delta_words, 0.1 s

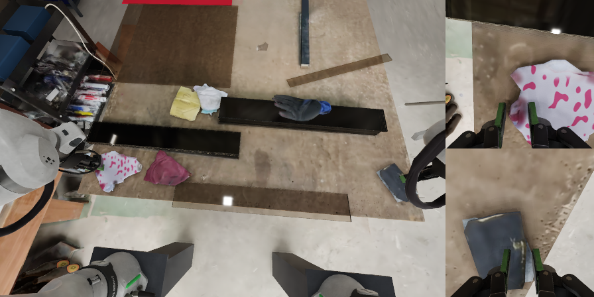R 586 645 136, 0 100 0, 96 0 28, 31. L -480 652 182, 0 100 0, 100 0 6, 31. Camera 675, -4 93 36, 100 4 0

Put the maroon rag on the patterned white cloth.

R left 2 up 1 tipaway 0 close 1 L right 0 tipaway 0 close 1
